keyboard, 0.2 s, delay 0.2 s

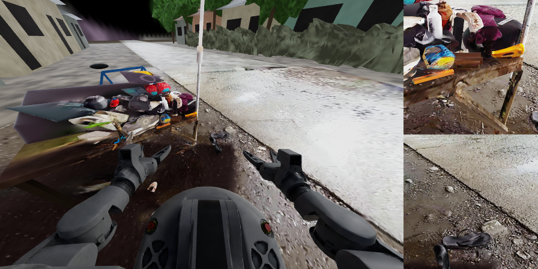R 267 424 352, -2 39 92, 100 2 1, 119. L -219 400 365, 2 35 94, 100 -1 -1, 119. Base. Camera 966, 0 66 75, 100 0 0

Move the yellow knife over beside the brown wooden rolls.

B 10 2 0.0
